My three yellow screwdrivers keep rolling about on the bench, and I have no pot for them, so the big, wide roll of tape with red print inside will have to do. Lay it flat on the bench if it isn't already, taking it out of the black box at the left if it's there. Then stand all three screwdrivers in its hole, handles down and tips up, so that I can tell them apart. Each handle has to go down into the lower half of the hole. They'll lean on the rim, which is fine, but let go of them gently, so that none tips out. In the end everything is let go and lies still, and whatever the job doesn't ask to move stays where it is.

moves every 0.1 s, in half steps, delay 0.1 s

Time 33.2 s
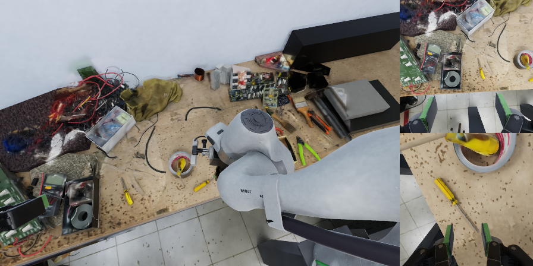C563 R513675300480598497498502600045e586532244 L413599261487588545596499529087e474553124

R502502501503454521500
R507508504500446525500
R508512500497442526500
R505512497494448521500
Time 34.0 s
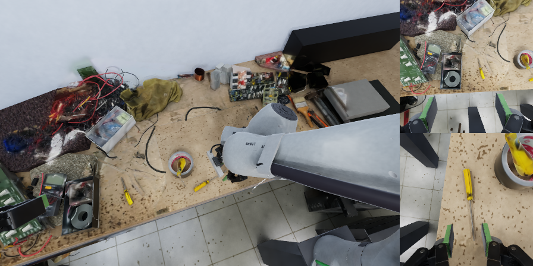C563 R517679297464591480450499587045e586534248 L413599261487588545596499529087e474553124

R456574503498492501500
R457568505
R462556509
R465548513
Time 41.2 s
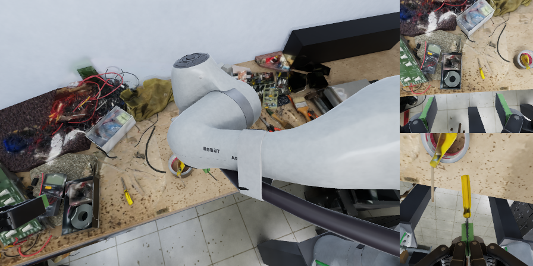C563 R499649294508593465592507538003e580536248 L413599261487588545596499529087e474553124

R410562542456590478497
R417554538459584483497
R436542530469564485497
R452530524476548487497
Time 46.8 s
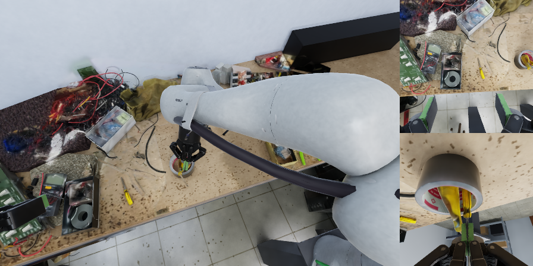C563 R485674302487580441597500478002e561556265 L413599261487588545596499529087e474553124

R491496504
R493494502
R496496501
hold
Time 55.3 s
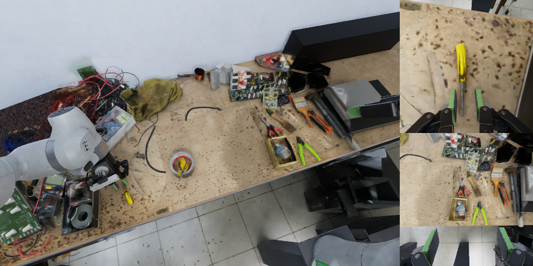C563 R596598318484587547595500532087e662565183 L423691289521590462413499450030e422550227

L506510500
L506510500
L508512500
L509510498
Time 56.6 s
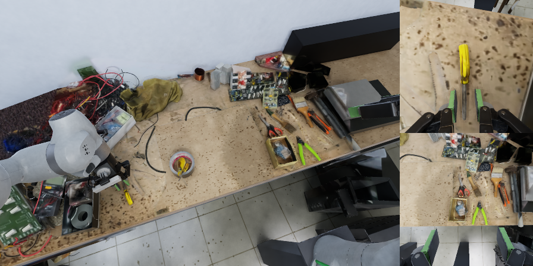C563 R596598318484587547595500532087e662565183 L424692289522591464414500449029e419550226

L500500500500500500472
L500500500500500500487
L500500500500500500495
L500500500500500500495
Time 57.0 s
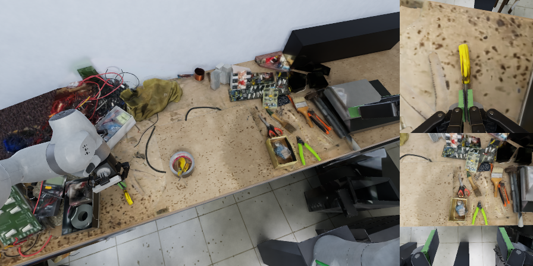C563 R596598318484587547595500532087e662565183 L424692289522591464414500449006e419550225

L500500500500500500495
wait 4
L502470501500498500495
L504440501502494501495
L523414506510466509495
L543392510519436515495e571412412
L559384504524414525495e608394392
L565386491525404532495
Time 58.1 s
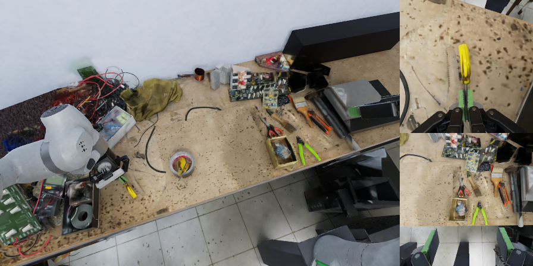C563 R596598318484587547595500532087e662565183 L429682295525594476429501430006e425544219

L563392480521398539495
L562396479516396542495
L560398483511396544495
L560400491508396546495
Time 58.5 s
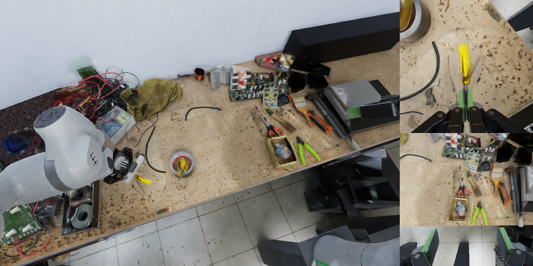C563 R596598318484587547595500532087e662565183 L439669296514599494473498404006e442533206

L559414497505402543495
L540436498504428532495
L533446499499428533495
L532460498494428531495
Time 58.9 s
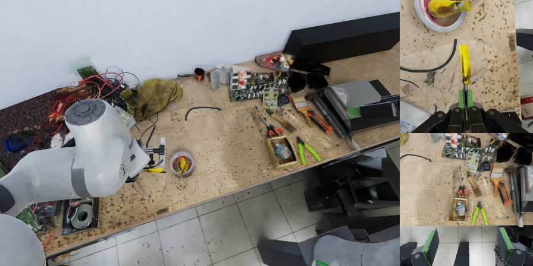C563 R596598318484587547595500532087e662565183 L448659296496600499517499401006e456529198

L524468502493438525495
L538466512491430527495
L545476518485426525495
L540486519485438519495
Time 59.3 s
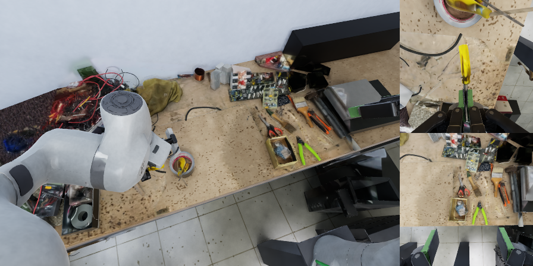C563 R596598318484587547595500532087e662565183 L451656294481598491551502414006e456530200

L557498528481428516495
L564510530476418512495
L573518530469404514495
L578524533462400510495
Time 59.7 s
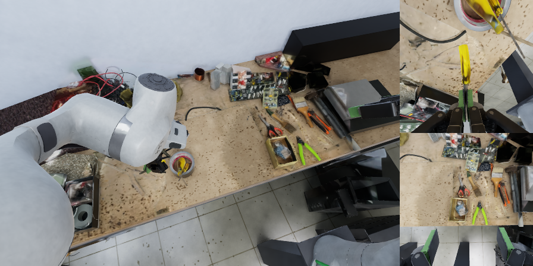C563 R596598318484587547595500532087e662565183 L458654295476594477577504436006e450533209

L577530535459398507495e442608669
L572530534458404503495e462608649
L571524528457408499495
L563512521464428496495
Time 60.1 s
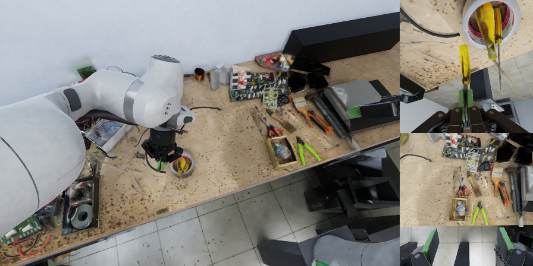C563 R596598318484587547595500532087e662565183 L468659298491586450599503487006e440545229

L551500518472446495495
L538490514483468493495
L529484508489482495495
L522482504493492496495
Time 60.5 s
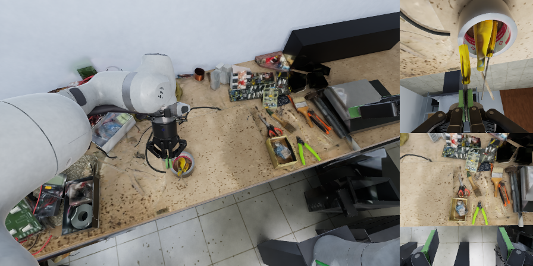C563 R596598318484587547595500532087e662565183 L472661300503581442600502508006e438553238

L521482499495496497495
L521484499495498495495
L519484499493498494495
L515488500495498497495
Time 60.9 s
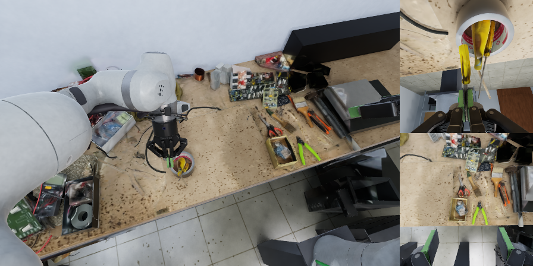C563 R596598318484587547595500532087e662565183 L474660300505581441600501509006e438553238

L508492502
L504498501
hold
hold
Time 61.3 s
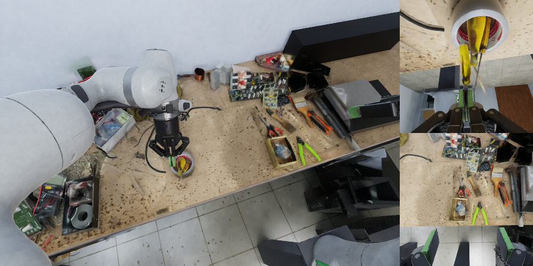C563 R596598318484587547595500532087e662565183 L475659300505580440599501510006e439553238

hold
hold
hold
hold
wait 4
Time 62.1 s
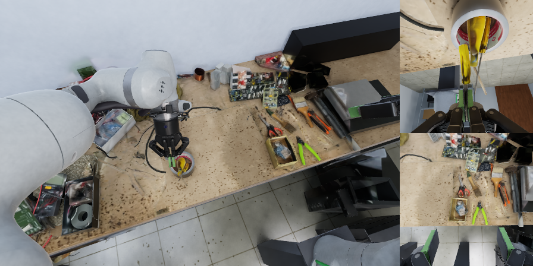C563 R596598318484587547595500532087e662565183 L475659300506579440600500510006e439554239

L503512503498504499495
L507522506496510499495
L506532508496510499495
L504540509498508501495
L497544512499506504495
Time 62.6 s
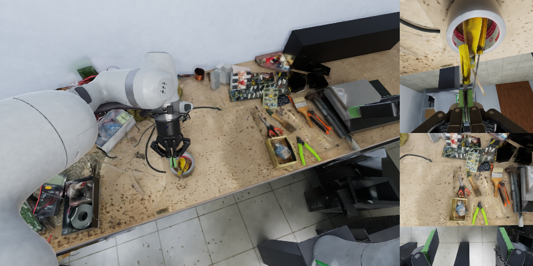C563 R596598318484587547595500532087e662565183 L476661300507578438600498508006e439555240

L490544514502506507495
L486542515504504507495
L486544515504504507495
L488544513504504507495
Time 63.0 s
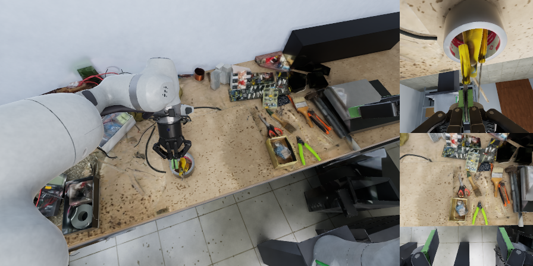C563 R596598318484587547595500532087e662565183 L476667300507577437600497508006e438559243

L489546511505506505495
L491544512505506505495
L491542510505506505495
L489530510504506507495
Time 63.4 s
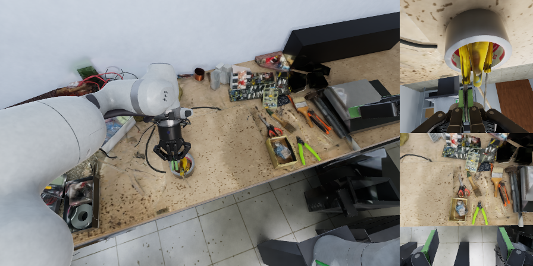C563 R596598318484587547595500532087e662565183 L476672300507577436600497508006e438561245

L489522510506506508495
L489514511506506508495
L489508511506506508495
L489508511506506508495
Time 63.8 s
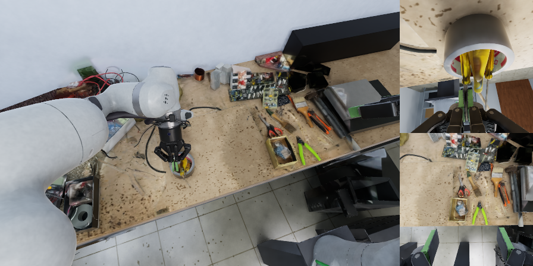C563 R596598318484587547595500532087e662565183 L476673300507577436600497508006e438562246

L489508510506506508495
L492506508505504505495
L495504505
L498502501
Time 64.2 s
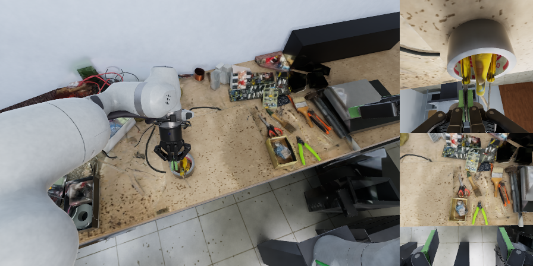C563 R596598318484587547595500532087e662565183 L475674302504578438600499505006e438563246

L498500501
hold
hold
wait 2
L501498498500500500514
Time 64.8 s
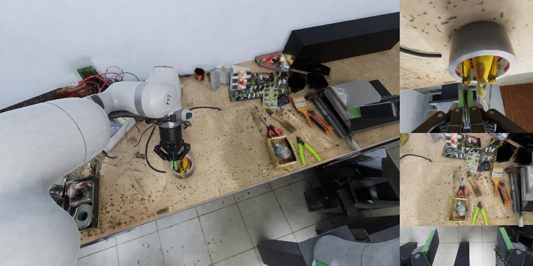C563 R596598318484587547595500532087e662565183 L475675302503579438600500505006e438563246

L501498498500500500512
L501498498500500500512
hold
hold
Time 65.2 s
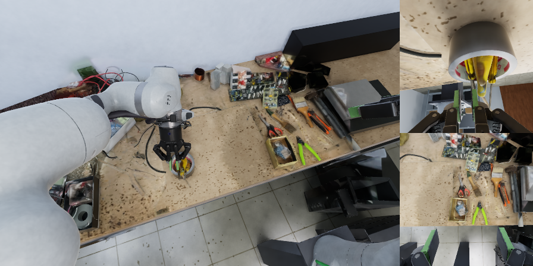C563 R596598318484587547595500532087e662565183 L475675302503579438600500505018e438563246

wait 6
L499476512
L500454525
L497420541500500500540
L499394551500500500540
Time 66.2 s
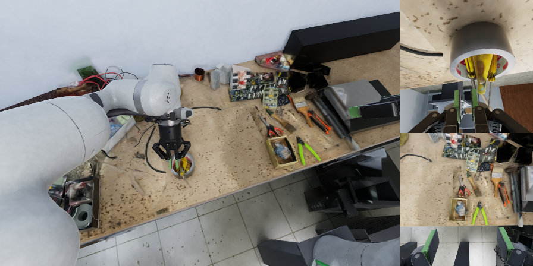C563 R596598318484587547595500532087e662565183 L474671304503579439600500505019e439562246

L501376550498500499540
L504370547498500499540
L507394535497498497540
L510420525497498495533
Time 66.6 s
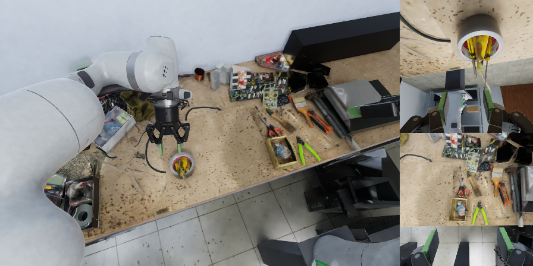C563 R596598318484587547595500532087e662565183 L473652312501580439600503504067e441561245

L511458513495498495521
L511482505496498493509
L513496499496498493500
L511502499494498492500
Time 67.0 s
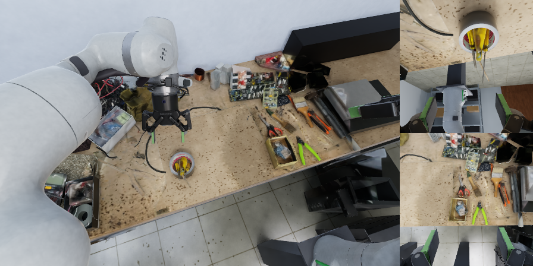C563 R596598318484587547595500532087e662565183 L473647314500580440600503504088e442561245

L511502497494498492500
L511502497494498492500
L510502501496498493500
L508504502497498495500
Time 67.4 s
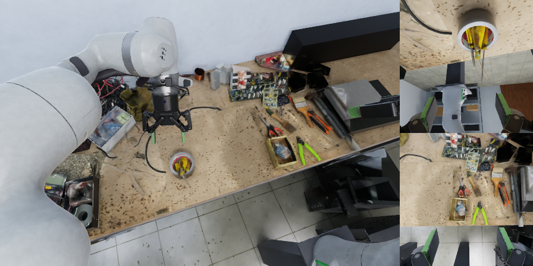C563 R596598318484587547595500532087e662565183 L473647313501579439600502505088e442561246

L503504503
L501504502
hold
hold
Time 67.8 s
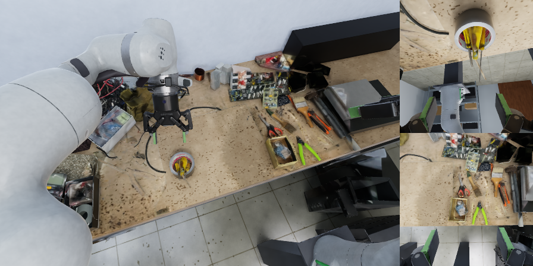C563 R596598318484587547595500532087e662565183 L474647313504578438600500506088e442562246

hold
hold
hold
hold
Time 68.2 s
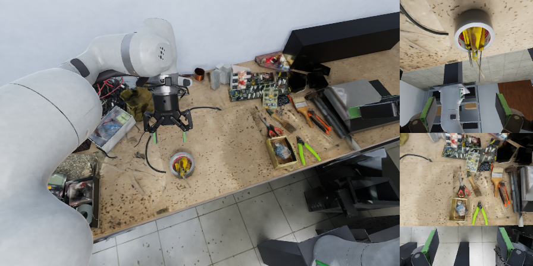C563 R596598318484587547595500532087e662565183 L474647313504578438600500506088e442563247

hold
hold
hold
hold
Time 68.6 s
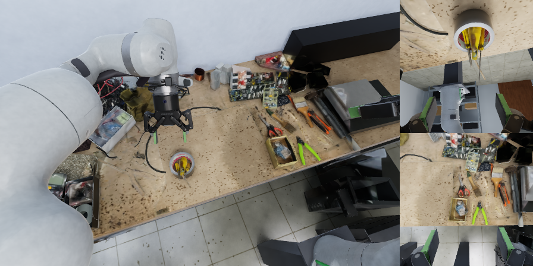C563 R596598318484587547595500532087e662565183 L474647313504578438600500506088e442563247

hold
hold
hold
hold
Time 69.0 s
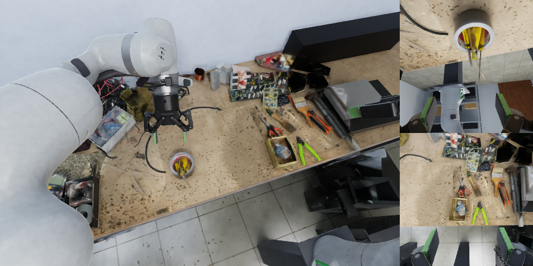C563 R596598318484587547595500532087e662565183 L474647313504578438600500506088e442563247

done
